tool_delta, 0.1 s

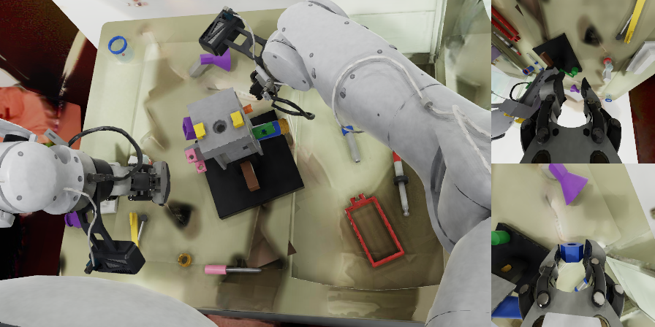R -153 797 444, -40 86 31, 61 0 79, 43. L -303 700 237, 29 93 23, -96 27 12, 27. Camera 847, -21 92 34, 97 23 0

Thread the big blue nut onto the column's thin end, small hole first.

R500504498499499498457 L500500500500500500501
